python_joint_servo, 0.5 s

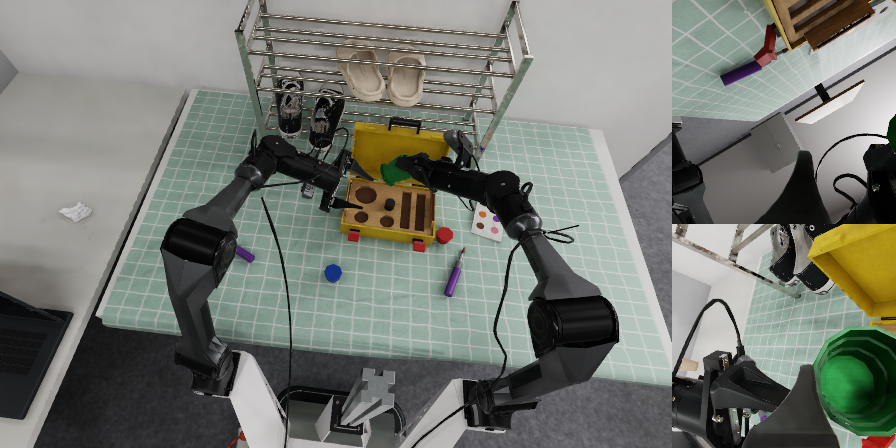R joints 12 97 -76 67 41 -25, 424 -77 256, 53 72 -46, 21 -63 -75, 56. L joints -13 108 -87 -65 67 -48, 373 19 217, 2 -88 -48, 83 -25 50, 61. Camera -117 40 910, 50 3 -87, 11 -99 3
right.servo_j([0.213, 1.689, -1.329, 1.176, 0.709, -0.442])
right.gripper.move(0.056)
left.servo_j([-0.221, 1.893, -1.514, -1.140, 1.176, -0.835])
left.gripper.move(0.061)

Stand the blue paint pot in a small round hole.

right.servo_j([0.421, 1.905, -1.622, 0.391, 0.656, 0.135])
right.gripper.move(0.015)
left.servo_j([-0.306, 1.785, -1.395, -0.869, 1.045, -0.623])
left.gripper.move(0.060)
